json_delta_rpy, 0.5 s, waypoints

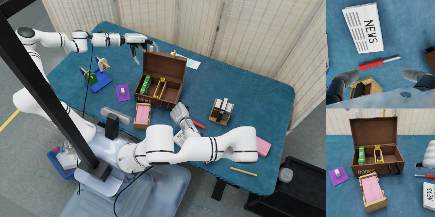R 331 -198 120, 31 -20 -93, 46 88 -3, 69, tips -4 81 137, -13 139 153, -15 87 76, -34 78 72, -51 80 66. L 468 64 312, -30 -75 -59, 85 -49 19, 95, tips 6 67 144, 16 153 150, 21 87 84, 37 78 73, 54 80 67. Camera -237 -341 1155, 48 22 -85, 42 -91 1

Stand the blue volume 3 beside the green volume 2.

{"right": {"position": {"x": -25.3, "y": -54.6, "z": -6.1}, "rotation": {"roll": 0.0, "pitch": 3.4, "yaw": -4.6}, "grip": 0.79, "thumb": {"thumb_x": -0.1, "thumb_y": -1.6, "thumb_z": 1.2}, "index": {"index_x": 0.2, "index_y": 2.0, "index_z": 0.0}, "ring": {"ring_x": 0.0, "ring_y": 0.0, "ring_z": -0.1}}, "left": {"position": {"x": -11.7, "y": -8.5, "z": -3.2}, "rotation": {"roll": 2.7, "pitch": -6.2, "yaw": -7.8}, "grip": 0.96, "thumb": {"thumb_x": 0.0, "thumb_y": 0.1, "thumb_z": 0.0}}}
